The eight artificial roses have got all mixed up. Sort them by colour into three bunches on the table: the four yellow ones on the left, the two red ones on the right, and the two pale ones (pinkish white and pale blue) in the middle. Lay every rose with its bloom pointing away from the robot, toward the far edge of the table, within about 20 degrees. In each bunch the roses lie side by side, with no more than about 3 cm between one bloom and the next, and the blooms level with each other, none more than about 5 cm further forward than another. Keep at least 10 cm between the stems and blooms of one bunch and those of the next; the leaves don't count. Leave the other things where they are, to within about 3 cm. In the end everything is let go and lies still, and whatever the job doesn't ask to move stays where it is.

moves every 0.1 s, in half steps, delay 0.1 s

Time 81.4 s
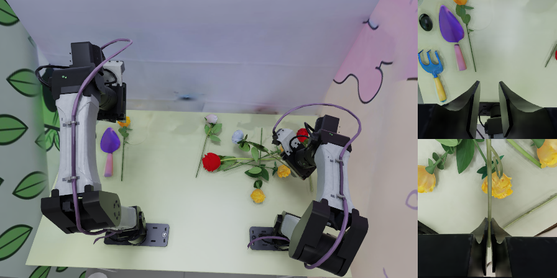C559 R570699336477594526572498570003 L436656360501588547600500498026

R493470477494500501498
R494482479
R496484484
R498482487
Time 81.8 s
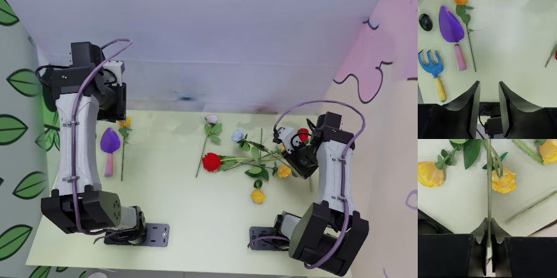C559 R569696334476594524572501570003 L436656360501588547600500498026

R497482490
R497482490
R498482492
R498482492
R498482492
R498482492
R498482492
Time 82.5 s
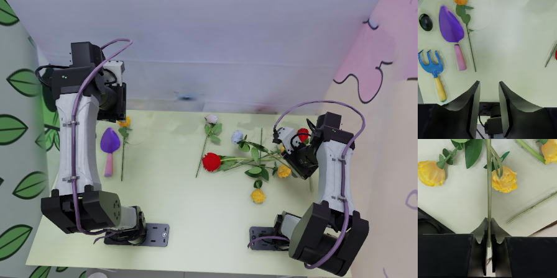C559 R569696334475594523571502570003 L436656360501588547600500498026

R501484493
R502488495
R501496497
hold
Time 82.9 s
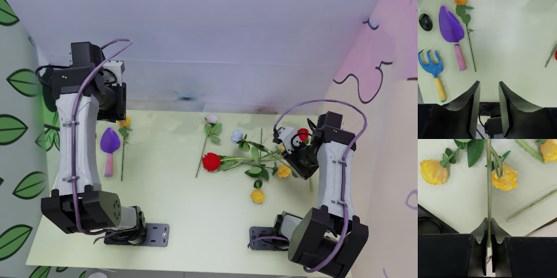C559 R569694333476594524571501570003 L436656360501588547600500498026

hold
hold
R486498503500502500498
R467498505
R426498513504510503498
